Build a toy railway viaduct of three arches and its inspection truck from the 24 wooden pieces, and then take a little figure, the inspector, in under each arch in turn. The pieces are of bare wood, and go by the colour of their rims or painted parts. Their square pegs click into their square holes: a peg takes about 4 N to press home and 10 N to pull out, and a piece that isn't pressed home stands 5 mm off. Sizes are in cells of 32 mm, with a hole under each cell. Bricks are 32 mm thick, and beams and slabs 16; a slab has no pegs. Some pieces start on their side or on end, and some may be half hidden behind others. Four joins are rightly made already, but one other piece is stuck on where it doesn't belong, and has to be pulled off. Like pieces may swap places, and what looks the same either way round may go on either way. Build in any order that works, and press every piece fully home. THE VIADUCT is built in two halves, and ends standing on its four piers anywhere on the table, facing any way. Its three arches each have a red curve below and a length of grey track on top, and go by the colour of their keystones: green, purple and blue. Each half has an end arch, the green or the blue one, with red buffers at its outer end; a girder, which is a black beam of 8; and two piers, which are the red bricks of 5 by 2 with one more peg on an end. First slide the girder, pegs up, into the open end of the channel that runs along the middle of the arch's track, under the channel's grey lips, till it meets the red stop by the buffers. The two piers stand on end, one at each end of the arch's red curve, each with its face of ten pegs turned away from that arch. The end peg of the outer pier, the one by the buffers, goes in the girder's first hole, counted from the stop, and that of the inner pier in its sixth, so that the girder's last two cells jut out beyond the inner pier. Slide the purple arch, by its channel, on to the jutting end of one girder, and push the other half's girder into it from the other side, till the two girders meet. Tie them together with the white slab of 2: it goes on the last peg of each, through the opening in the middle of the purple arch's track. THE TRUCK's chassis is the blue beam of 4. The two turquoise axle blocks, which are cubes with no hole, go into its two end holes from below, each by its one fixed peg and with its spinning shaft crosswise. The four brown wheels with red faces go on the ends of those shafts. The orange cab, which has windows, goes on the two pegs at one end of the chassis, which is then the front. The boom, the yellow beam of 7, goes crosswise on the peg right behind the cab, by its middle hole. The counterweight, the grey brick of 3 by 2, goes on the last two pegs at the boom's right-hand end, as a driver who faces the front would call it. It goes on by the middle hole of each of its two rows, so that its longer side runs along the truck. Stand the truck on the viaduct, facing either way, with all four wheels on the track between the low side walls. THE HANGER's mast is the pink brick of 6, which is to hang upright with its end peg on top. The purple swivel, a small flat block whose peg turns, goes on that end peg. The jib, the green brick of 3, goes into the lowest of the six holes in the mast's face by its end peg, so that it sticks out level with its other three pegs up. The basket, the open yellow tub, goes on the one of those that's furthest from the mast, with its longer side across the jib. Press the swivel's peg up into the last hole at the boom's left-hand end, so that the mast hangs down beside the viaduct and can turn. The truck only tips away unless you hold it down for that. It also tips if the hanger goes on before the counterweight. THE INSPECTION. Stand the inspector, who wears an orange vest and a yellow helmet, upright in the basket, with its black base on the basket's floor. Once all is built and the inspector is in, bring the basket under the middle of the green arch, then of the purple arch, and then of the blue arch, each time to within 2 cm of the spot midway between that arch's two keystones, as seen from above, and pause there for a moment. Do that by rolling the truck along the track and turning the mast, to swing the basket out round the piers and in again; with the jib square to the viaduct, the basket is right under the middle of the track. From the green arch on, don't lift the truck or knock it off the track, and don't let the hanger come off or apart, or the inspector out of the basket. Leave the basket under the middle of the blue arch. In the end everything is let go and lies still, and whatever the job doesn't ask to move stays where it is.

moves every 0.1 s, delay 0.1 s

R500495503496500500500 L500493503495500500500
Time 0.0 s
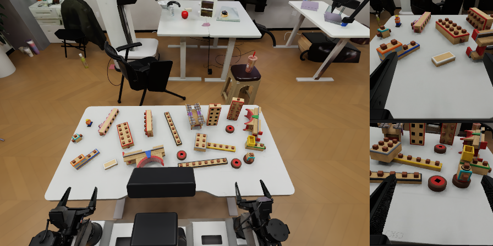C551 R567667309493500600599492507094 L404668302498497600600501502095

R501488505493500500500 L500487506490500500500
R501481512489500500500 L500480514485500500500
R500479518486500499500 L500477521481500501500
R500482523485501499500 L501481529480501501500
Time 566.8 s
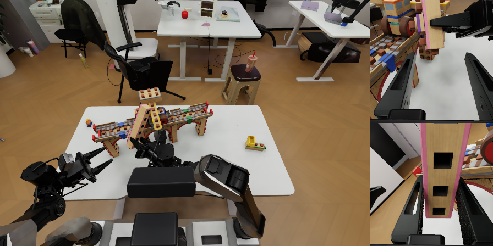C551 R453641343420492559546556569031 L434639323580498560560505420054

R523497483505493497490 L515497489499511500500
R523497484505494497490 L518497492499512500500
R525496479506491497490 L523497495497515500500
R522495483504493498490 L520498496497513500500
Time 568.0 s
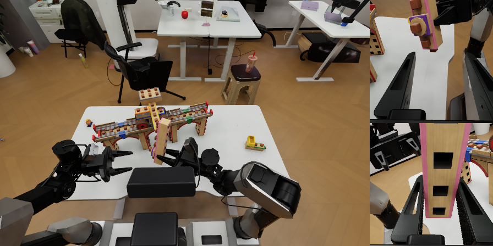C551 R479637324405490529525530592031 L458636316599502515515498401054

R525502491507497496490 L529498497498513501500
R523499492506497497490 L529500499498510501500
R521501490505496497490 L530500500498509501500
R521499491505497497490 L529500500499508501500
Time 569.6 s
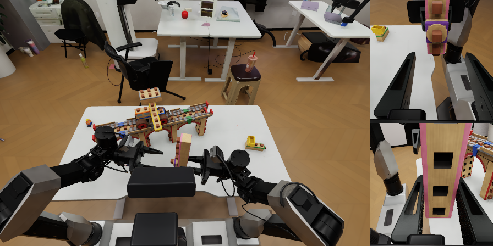C551 R500635314401494512512508599031 L482635316599505489489495401054

R501503500
R501504500
R501503500
hold
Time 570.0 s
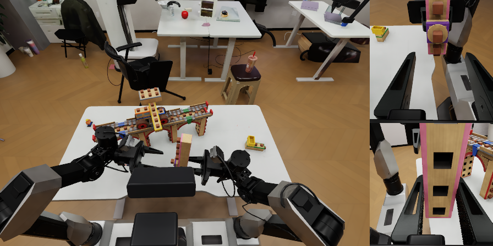C551 R500636314401494512512508599031 L483635316599505488489495401054

hold
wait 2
L507500500499500501500
L513500499
L519501497498501501500
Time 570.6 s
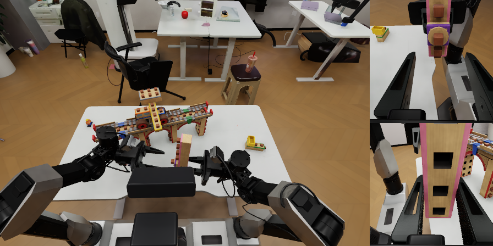C551 R500636314401494513512508599031 L485635316599505489489495401054

L519502497
L516501497
L513500497
L511500497
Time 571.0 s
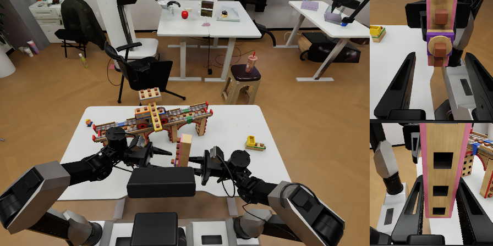C551 R500636314401494513512508599031 L491636315599506488489492401054

L510500498
L509500499
L507500499
L506500499
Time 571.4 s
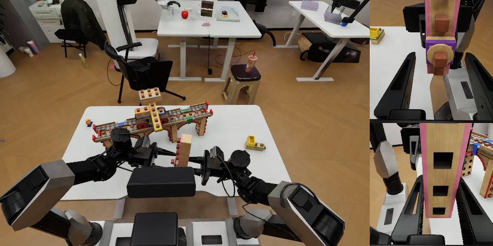C551 R500636314401494513512508599031 L495636315599506488488492401054

L507499498
L507499499
L504499499499500500460
L501500500499500500460
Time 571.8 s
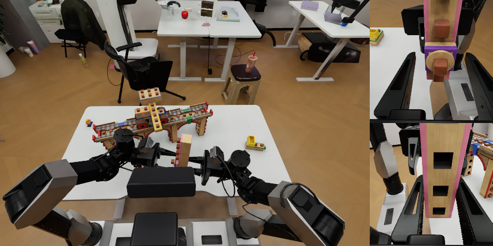C551 R500636314401494513512508599031 L497636314599506488488492401047

L500500500500500500461
L500499500500500500470
L500499500500500500471
L500499500500500500471
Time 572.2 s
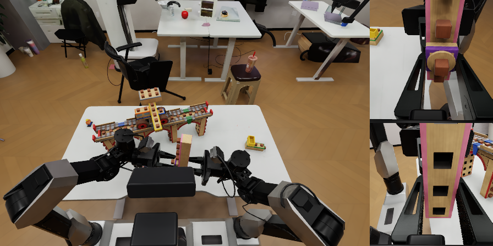C551 R500636313401494512512508599031 L497636314599506488489491401031

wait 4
R500501501 L498500501
L497500502
R501500501 L496501503500499500490
R501500501 L496501504
R502501501 L495501504
R502501501501501500490 L494500505500498500490
